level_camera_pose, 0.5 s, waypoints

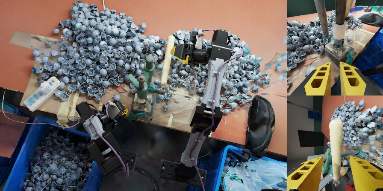R 138 1103 530, -85 44 29, 48 87 9, 58. L -84 1295 350, 77 38 51, 56 -1 -83, 15. Camera 1378, 0 95 30, 100 0 0
R534776382415544529548587509058 L479824338577538551556499417015

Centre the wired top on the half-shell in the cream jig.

R535776382414543529546588507058 L479824337577538551556499417014
